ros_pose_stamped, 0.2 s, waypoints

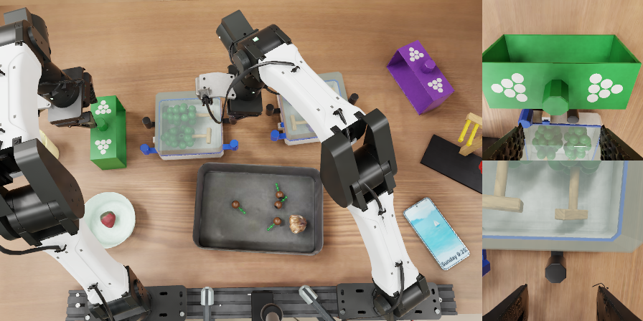R 410 48 83, 0 26 -97, 100 5 1, 43. L 374 341 144, 1 -17 -99, 100 8 0, 54. Camera 28 34 902, 30 0 -95, -2 -100 -1
right_pose: {position: {x: 0.4103, y: 0.0477, z: 0.0827}, orientation: {x: -0.684, y: -0.717, z: -0.093, w: 0.092}}
right_gripper: {position: 0.0434}
left_pose: {position: {x: 0.3745, y: 0.3409, z: 0.1445}, orientation: {x: 0.675, y: 0.733, z: -0.056, w: 0.062}}
left_gripper: {position: 0.0539}

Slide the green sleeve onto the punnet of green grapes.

right_pose: {position: {x: 0.4003, y: 0.0439, z: 0.0501}, orientation: {x: -0.694, y: -0.710, z: -0.068, w: 0.099}}
right_gripper: {position: 0.0440}
left_pose: {position: {x: 0.3639, y: 0.3299, z: 0.1221}, orientation: {x: 0.674, y: 0.733, z: -0.071, w: 0.057}}
left_gripper: {position: 0.0544}
